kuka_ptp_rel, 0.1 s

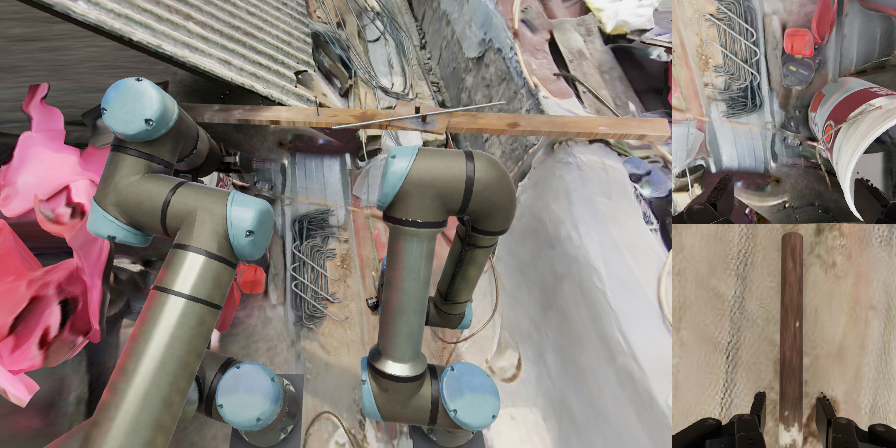R joints 83 -47 150 -193 -91 -18, 318 -114 -72, 0 0 -100, -20 98 0, 41. L joints 73 -126 112 -104 -81 -14, 379 279 515, 49 2 -87, -1 100 2, 88. Camera -119 36 1050, 57 1 -82, 0 -100 -1

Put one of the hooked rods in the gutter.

R: PTP_REL {A1 -0.01, A2 -1.09, A3 0.13, A4 0.96, A5 0.00, A6 -0.01}
R: GRIP(40.2)
